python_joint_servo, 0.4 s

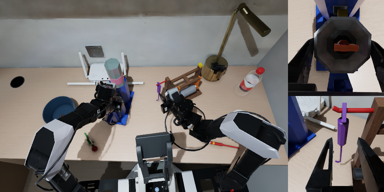R joints 44 98 -34 -56 -24 0, 359 -84 174, 90 35 -25, 37 -93 1, 29. L joints -29 101 -69 15 11 -8, 370 145 122, 56 -19 -81, -32 -95 0, 66. Camera 1 15 851, 47 -1 -88, -12 -99 -5
right.servo_j([0.768, 1.706, -0.587, -0.983, -0.416, -0.008])
right.gripper.move(0.029)
left.servo_j([-0.507, 1.759, -1.208, 0.270, 0.197, -0.136])
left.gripper.move(0.066)

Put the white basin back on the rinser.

right.servo_j([0.769, 1.700, -0.585, -0.983, -0.417, -0.005])
left.servo_j([-0.503, 1.774, -1.214, 0.276, 0.198, -0.138])
left.gripper.move(0.082)
